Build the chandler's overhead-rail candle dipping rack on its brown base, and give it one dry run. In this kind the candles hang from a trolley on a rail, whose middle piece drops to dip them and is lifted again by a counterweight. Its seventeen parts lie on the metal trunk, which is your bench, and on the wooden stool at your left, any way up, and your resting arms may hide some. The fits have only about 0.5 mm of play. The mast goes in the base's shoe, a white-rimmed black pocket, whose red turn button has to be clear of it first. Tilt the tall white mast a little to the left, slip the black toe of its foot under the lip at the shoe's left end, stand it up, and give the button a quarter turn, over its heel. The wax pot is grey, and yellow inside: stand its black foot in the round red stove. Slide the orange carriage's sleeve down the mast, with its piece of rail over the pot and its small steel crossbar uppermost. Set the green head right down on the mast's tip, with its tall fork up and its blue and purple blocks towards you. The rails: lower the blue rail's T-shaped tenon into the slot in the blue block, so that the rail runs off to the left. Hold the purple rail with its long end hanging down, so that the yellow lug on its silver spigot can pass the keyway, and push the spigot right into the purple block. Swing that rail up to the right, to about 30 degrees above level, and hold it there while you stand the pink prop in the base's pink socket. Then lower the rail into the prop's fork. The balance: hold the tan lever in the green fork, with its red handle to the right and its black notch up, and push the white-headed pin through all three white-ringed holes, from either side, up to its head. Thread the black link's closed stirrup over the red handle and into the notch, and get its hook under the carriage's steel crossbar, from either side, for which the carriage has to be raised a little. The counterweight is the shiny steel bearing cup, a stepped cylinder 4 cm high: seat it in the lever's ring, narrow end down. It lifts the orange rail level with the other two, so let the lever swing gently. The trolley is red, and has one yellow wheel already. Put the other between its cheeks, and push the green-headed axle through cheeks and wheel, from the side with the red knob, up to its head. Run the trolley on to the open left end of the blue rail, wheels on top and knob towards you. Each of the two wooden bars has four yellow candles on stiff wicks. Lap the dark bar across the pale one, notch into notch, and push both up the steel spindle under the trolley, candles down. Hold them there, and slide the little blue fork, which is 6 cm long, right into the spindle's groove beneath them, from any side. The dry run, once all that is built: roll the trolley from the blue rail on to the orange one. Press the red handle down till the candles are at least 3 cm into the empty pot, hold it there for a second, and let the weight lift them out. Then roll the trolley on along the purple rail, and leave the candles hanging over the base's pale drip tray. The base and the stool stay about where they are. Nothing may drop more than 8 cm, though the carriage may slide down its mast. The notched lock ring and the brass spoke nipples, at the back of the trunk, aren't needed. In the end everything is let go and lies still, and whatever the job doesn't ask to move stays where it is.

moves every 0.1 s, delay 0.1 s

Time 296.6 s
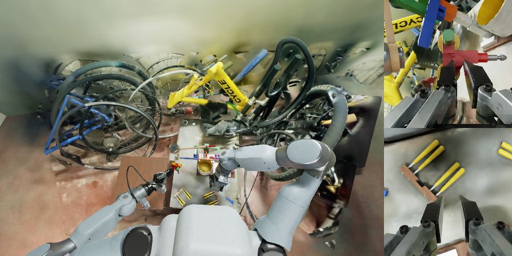C563 R524775289479593471405488529020e594635294 L470749314573521565515588456011e367680209

R505506497503481495500 L493490507515493503491
R505505499504481495500 L496490506514493503491
R505505500504482495500 L497492506513494504491
R504504499503483496500e492508508 L499492504512495504491
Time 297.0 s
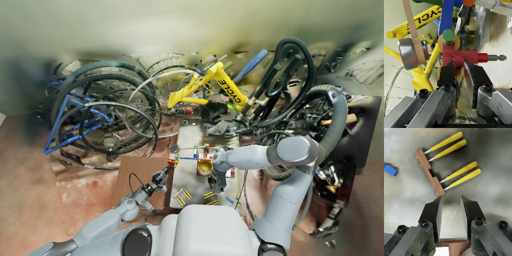C563 R526777289494596473400494502022e587635297 L466745317564509576513597478011e367682210

R502502498501489498500e503512506 L500495503507497502491
R500502497501490498500 L500496502505497502491
R503503499502487497500 L499494504508496503491
R502503497501488497500e498510506 L501494503507497503491
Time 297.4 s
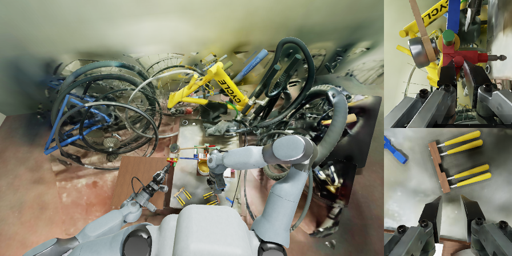C563 R528778289503597476401499483022e585638299 L466742319559502581509599490011e367684213

R503503498502488497500e502514507 L501495504507497504491e501510500
R500503498502486498500 L500494504508496504491e502513498
R500502498501488498500 L500495504506496502491
R501501499500494499500e500508504 L500497502503498501491
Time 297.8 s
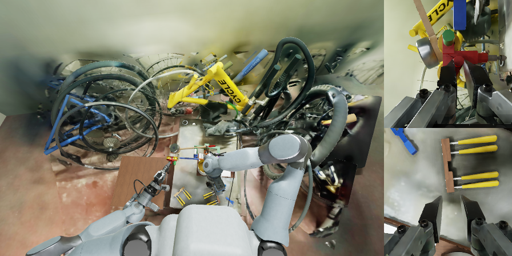C563 R528779288510597480406503466022e583641301 L466740321555497584503600501011e367687214

Re505508502
hold
hold
hold
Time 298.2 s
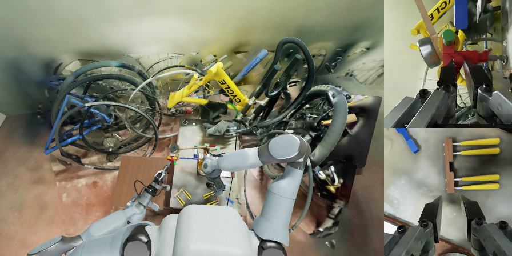C563 R529779288511597481407503463022e583642302 L466740321554496584503600503011e367688214

hold
L502499502
L503499504499500500491
L504499504
L505498504
L507499503
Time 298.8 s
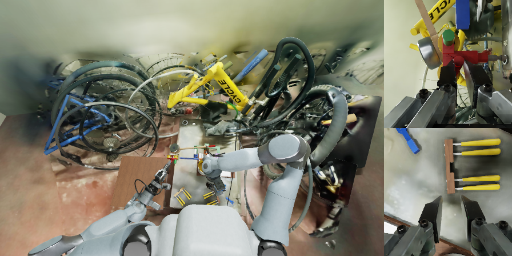C563 R529779288512597481407504463022e583642302 L466740322554497584503600502011e367689215

L508499501
L507499500
L507500499
L507500499
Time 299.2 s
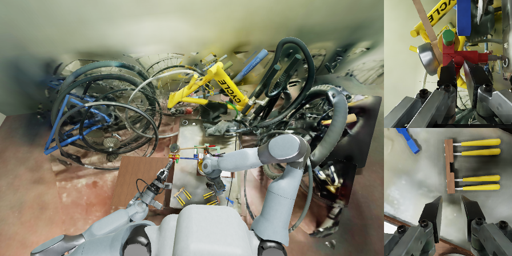C563 R529779288512597481407504463022e583642302 L469739323554497584503600502011e367692215

L507500499
L508499500
L508499500
L508499500
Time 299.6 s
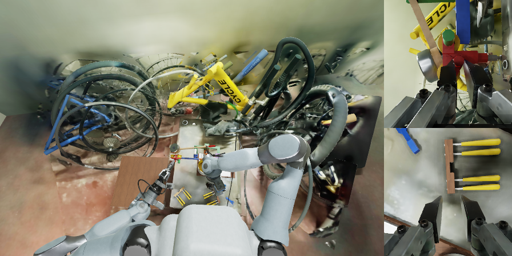C563 R529779288512597481407504462022e583642302 L472739323554497584502600502011e368695214

L508500499
L508500499
L507500499
L507499500
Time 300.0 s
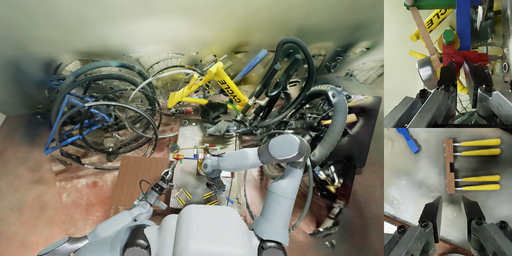C563 R529779288512597481407504462022e583642302 L475739322554497584502600502011e369698213

L508499500
L508499499
L508500499
L508500499
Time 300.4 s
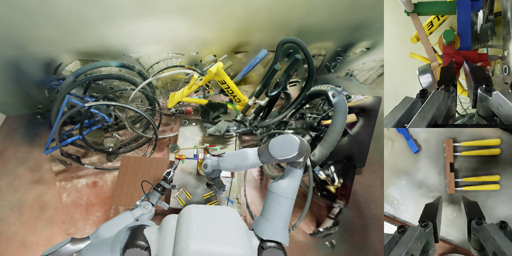C563 R529779288512597481407504462022e583642302 L478739322554497584502600502011e370702212

L507499500
L507499500
L508500499
L508500499
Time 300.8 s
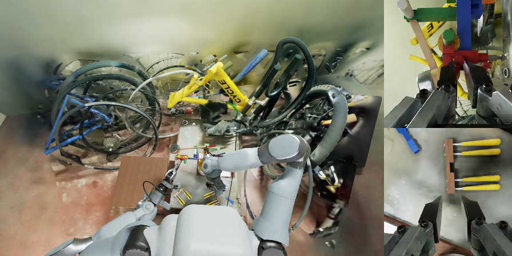C563 R529779288512597481407504462022e583642302 L480739322554497584502600502011e372705211

L508500499
L508499500
L508500500
L507500499e507511493
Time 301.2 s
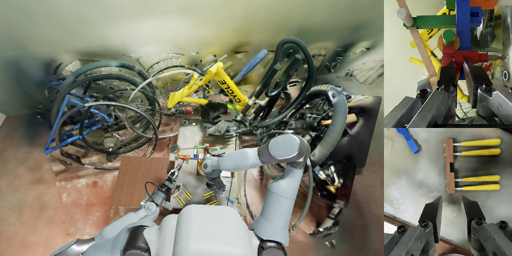C563 R529779288512597481407504462022e583642302 L483739322554497584502600502011e373709210

L508500499e507511493
L507500499
L505500500
hold
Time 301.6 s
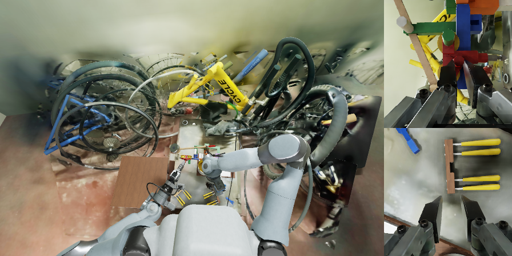C563 R529779288512597481407504462022e583642302 L486739322554497584503600502011e375712208

hold
hold
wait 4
L500500500500500500514
L500500500500500500510
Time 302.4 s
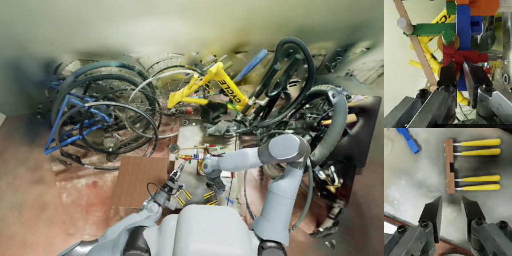C563 R529779288512597481407504462022e583642302 L486739322554497584503600502011e376713208

L500500500500500500507
hold
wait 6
L495500492
L490501485
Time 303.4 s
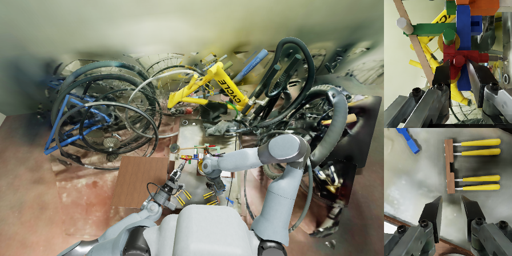C563 R529779288512597481407504462022e583642302 L486739321554496584503600503019e375712208

L488506480498500499500
L488508479498500498500
L488515476495501494500
L487524475491502491500
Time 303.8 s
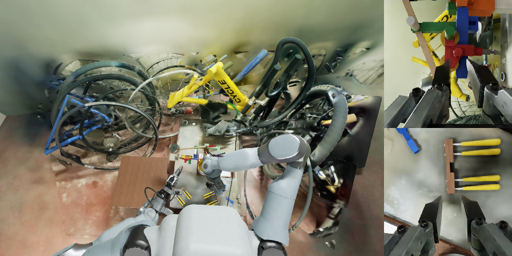C563 R529779288512597481407504462022e583642302 L482740314554495584507600501019e373704206

L491519484494502495500
L491520484493502494500e500492494
L490523479490502490500e500491493
L490522483491501493500
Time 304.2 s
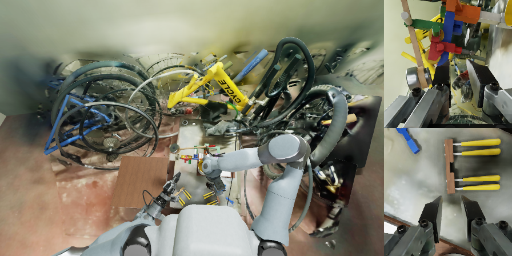C563 R529779288512597481407504462022e583642302 L478747306556497583519598490019e372699205

L491522484490502493500
L490526481487503491500
L492521486491502495500
L492521486490501496500
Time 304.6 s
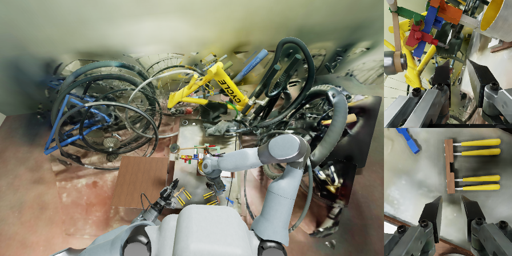C563 R529779288512597481407504462022e583642302 L475756299559503581530592475019e370695205

L490526482486502493500
L489529480484503492500
L488527482483502492500
L490522483483501493500
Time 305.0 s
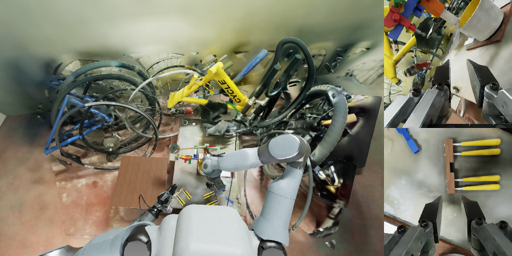C563 R529779288512597481407504462022e583642302 L471766292562512578539581456019e369690209

L492519484483501493500
L494517485482500494505
L494515486482499495505
L497511487482499495500
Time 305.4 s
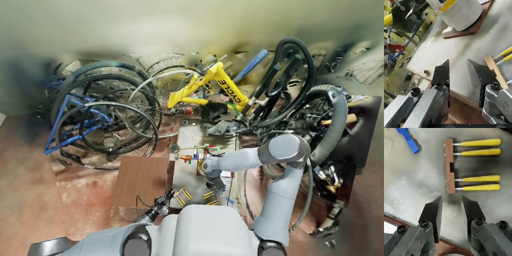C563 R529779288512597481407504462022e583642302 L468774287563525573547563438021e366684220

L497510489482498495500
L498508489482498495500e503484575
L498509488482497496500
L500508488482497497500
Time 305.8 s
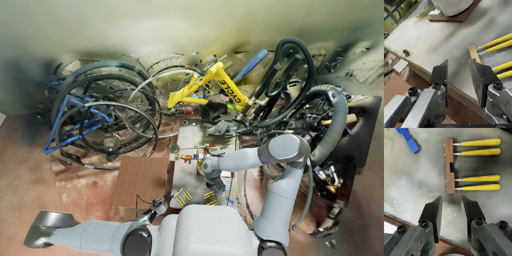C563 R529779288512597481407504462022e583642302 L465778284562539568555541427023e366676243

L500507490482496498500e517486557
L501504493484497498500
L501503493486497498500
L500503494489497499500
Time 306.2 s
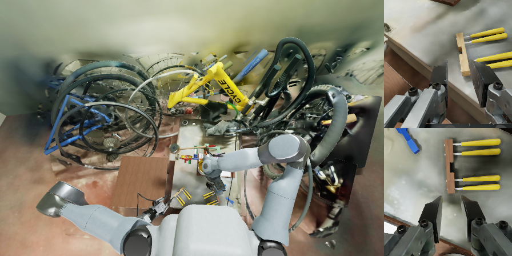C563 R529779288512597481407504462022e583642302 L465781280560553560560520423023e372671265

L500503495488496499500
L499504495485495499500
L501502496490497499500e507486510
L502499498497500500500e499493496
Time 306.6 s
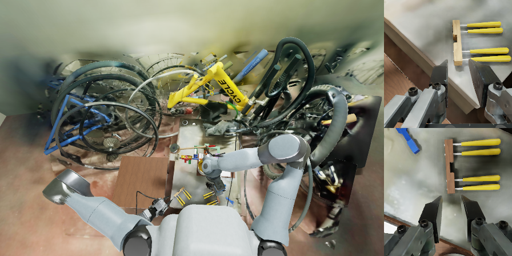C563 R529779288512597481407504462022e583642302 L464783278557563553565504425023e376667274

hold
hold
hold
hold
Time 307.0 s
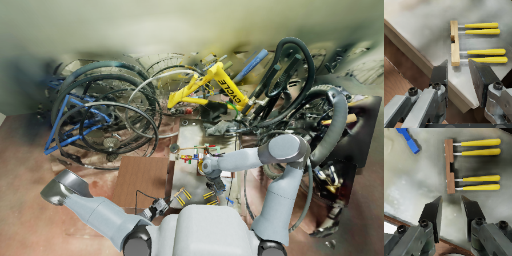C563 R529779288512597481407504462022e583643302 L464783278557564552566503425023e376666273

R501508499 L501507502
R502517499 L503514505499499501500
R502519496 L505515507
R502516496e510525506 L506511507
R502513497e514525504 L505509506e492510485
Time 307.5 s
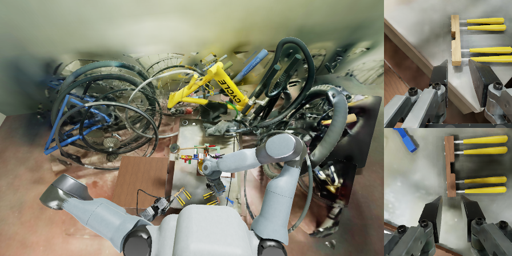C563 R530785288512597481408504462022e583647304 L466788280556565552566503425023e374669270

R499508497 L502506504e494505489
R499506498 L502504504
R500506499 L503505504
R501507498e508515501 L503505504
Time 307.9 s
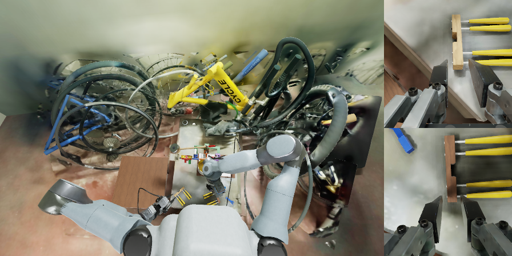C563 R530788287512597481407504462022e586653305 L468790281556565552566503425023e372672266

R501508498e509517501 L503505504
R499508497 L503506503
R500506498 L503505503
R500503500 L501503501
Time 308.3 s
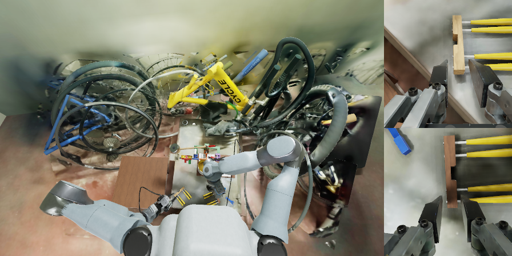C563 R530791286512597481408504462022e588658306 L469792283556565552566503425023e371675265

R500501500
R500501500501501500477e503504500 L500501500500500500477
R500501499501501500477 L500501500500500500477
R500500498500500500487 L499501500500500500487
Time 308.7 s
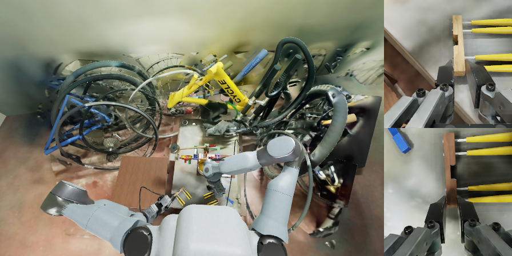C563 R530792287512598481407504463012e588659306 L469792283556564552566503425013e371676265

R500500498499500500489 L499501500500500500490
R500500498499500500489 L499501500500500500490
R500500499500500500489 L499501500500500500490
hold
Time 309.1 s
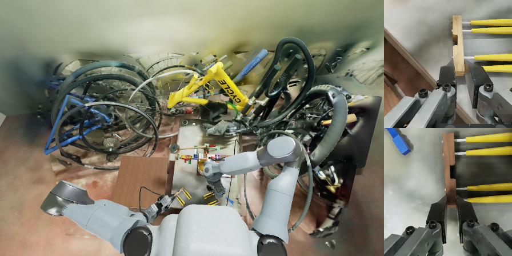C563 R531792286512597481407504463011e589658305 L469792283556564552566503425011e371675265

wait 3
R499485499499501500490 L500487503501501500490
R499471499499503501490 L501472507503501500490
R498469501498508503490 L506467511509504500490
R499474498495512503490 L507472510513506501490
R500478497494515503490 L505479509514507502490
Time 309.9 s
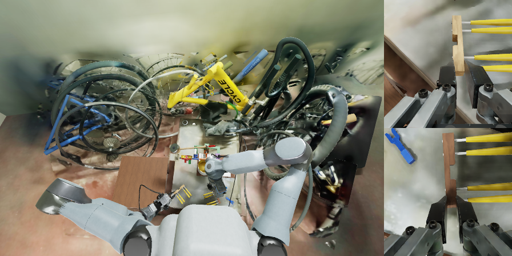C563 R530782285508597476404501471011e594653302 L470783286558560555563510423011e372669266

R499480499493517504490 L505481508516507502490
R500482500493517504490 L505483509517507503490e493503485
R500484500493517504490 L504485508516507504490
R500485499493518503490 L504484510516507504490
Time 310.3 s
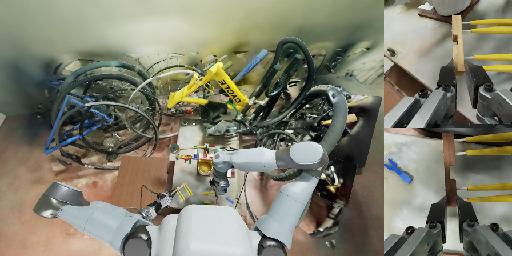C563 R530774283496594465400494495011e603650295 L472775289562549561553531421011e371669263

R500486500493518503490 L504484510517508505490
R499487500492517503490 L504484509517508505490
R500488500492517503490 L505484509517507505490e497500492
R500489501492517503490 L505484510517507505490e497501491
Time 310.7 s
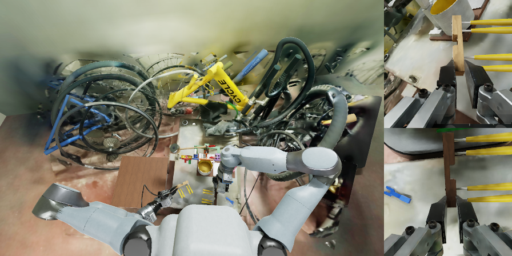C563 R529768282481588457403490521011e612650289 L474769292567538564540554426011e370669262

R499490501492518503490 L504482511517507504490
R499491501492518503490 L505482511518507504490
R499492501492517503490 L506483509518507505490
R499493501491517502490 L505483509517506505490
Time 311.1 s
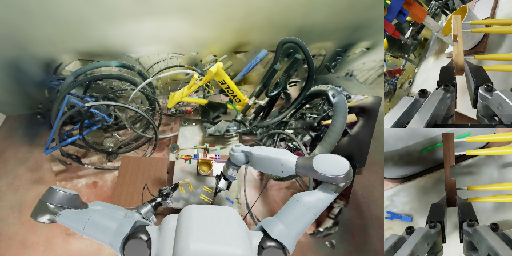C563 R528764281466581453412490546011e619652282 L477762295572527564528574439011e369670259

R499493501491517502490 L505482508517506505490
R499494501491517502490 L506482508518506505490
R498495501490517502490 L506483507518506505490e498502493
R498495502490517502490 L505484506517505504490
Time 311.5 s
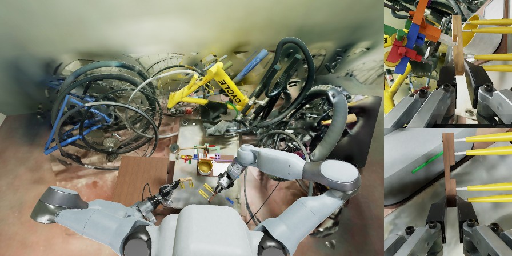C563 R527761281452573452426495568011e625654276 L479755298576516563516589457011e369670259

R498496502490517502490 L505485507517505505490
R497496502490517503490 L505486507518506505490
R497496502490516502490 L505486506518506505490
R497496502489516502490 L504487507518505505490
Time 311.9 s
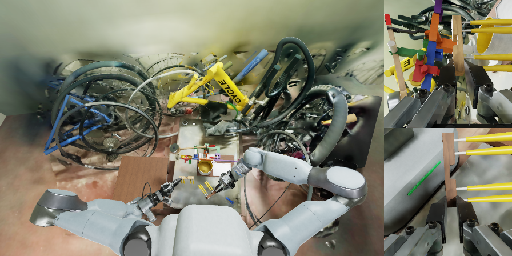C563 R525758281438565455445505583012e630657270 L481749300580506559507598481011e369670257

R496495502489516502490 L505486506518505505490
R497496502489516502490 L503491504510503503490
R496495501489516502490 L501496501503501500490
R496496500488515502490 L501498500
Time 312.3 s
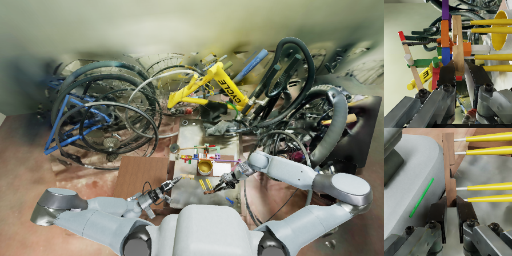C563 R524756283426556462466518592012e634661265 L482745302583500556500600499011e369670258

R495495500488514503490
R495495502487515502490 L501498500
R494495502487515502490 L501498500
R494494501487514503490 L501498500
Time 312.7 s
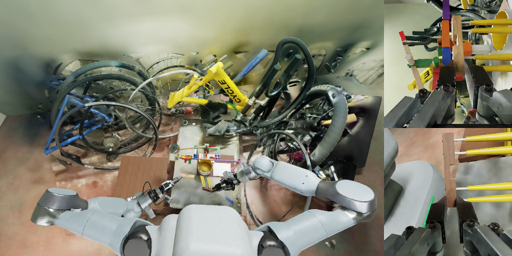C563 R522754284417547470485534593012e637664259 L482745302583500556500600499011e369671258

R494494501487513503490 L501498500
R494494502487513503490 L501498500
R493494502486513503490 L501498500
R492494501486513503490
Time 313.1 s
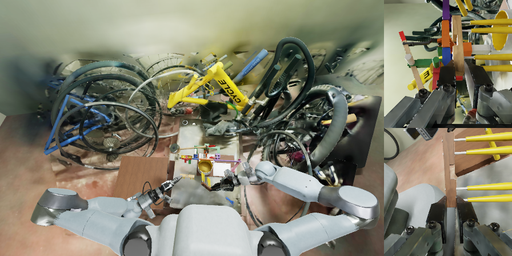C563 R519751285410539479502551586012e639666254 L482745302583500556500600499011e369671258

R492493501486513503490
R492493501485512504490
R492493502485512504490
R492494502485512504490
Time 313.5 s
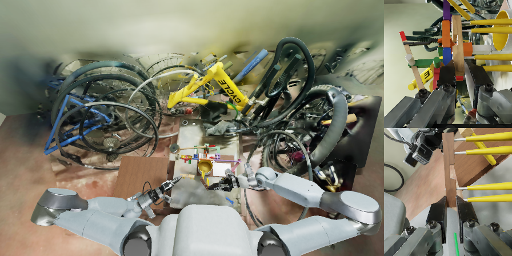C563 R516748286405531489514569571012e641669250 L482745302583500556501600499011e369671258

R491493501486511504490
R491494501486511505490
R490493502485511506490
R490494502485511506490
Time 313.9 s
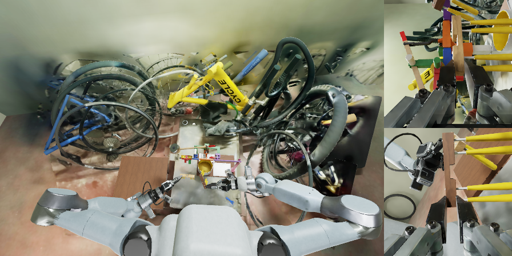C563 R512745288402522501520585549012e642671247 L482745302583500556501600499011e369671258

R490494503486511506490
R490494502486511507490
R490495502486511507490
R490495502486510508490
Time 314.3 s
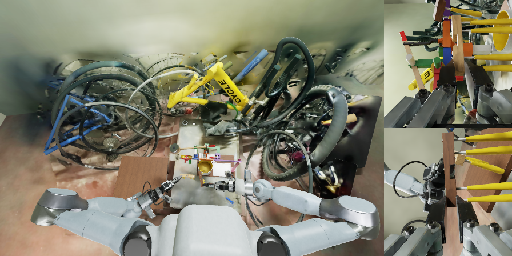C563 R508742290402515512518594530012e642673247 L482745302583500556501600499011e369671258

R489494502487510509490
R488495502488510510490
R487495502489509510490
R483498502491507508490
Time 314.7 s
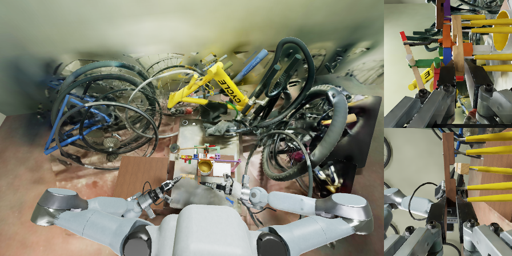C563 R504740292404505526508599510012e641677252 L482745302583500556501600499011e369671258

R480498502493505507490
R478499500495503504490e485508537
R480500500498501502490e483504536
R483500498
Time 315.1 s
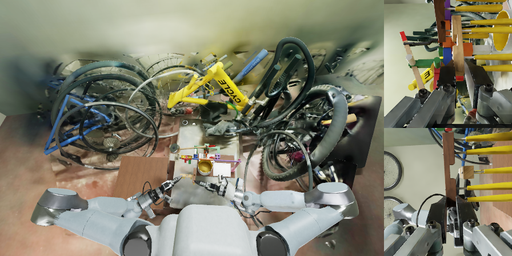C563 R496739294405500533501600501012e636681263 L482745302583500556501600499011e369671258

R487502501
R489502502
R491502502e487498521
R493502502e486495522
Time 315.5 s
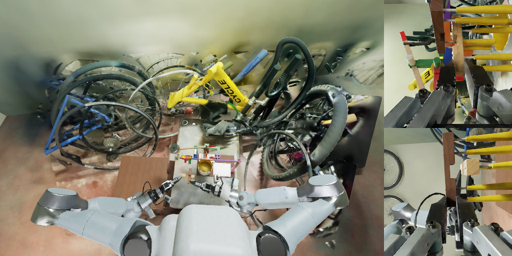C563 R491739293405499532500600501012e632683271 L482745302583500556501600499011e369671258

R493502501
R494502502
R494502502
R496502502e492499511
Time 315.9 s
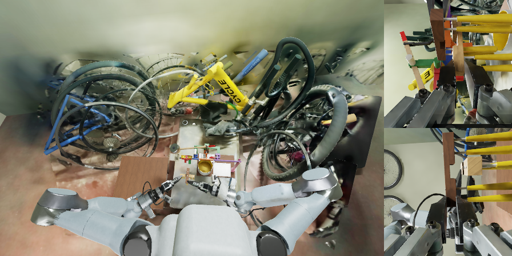C563 R488740294405499532500600501012e628682277 L482745302583500556501600499011e369671258

R499502502e494497509
hold
R501501502
hold
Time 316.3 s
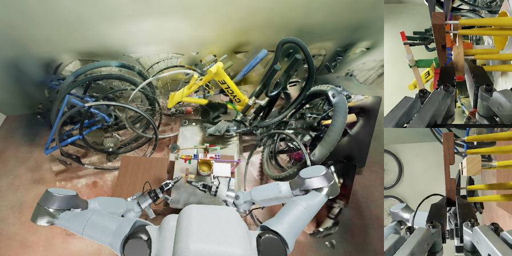C563 R487740294405500532500600501012e626682280 L482745302583500556501600499011e369671258

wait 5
R500502501500501500490
R501503501
R501503501
R501503501
R501505500499501500490
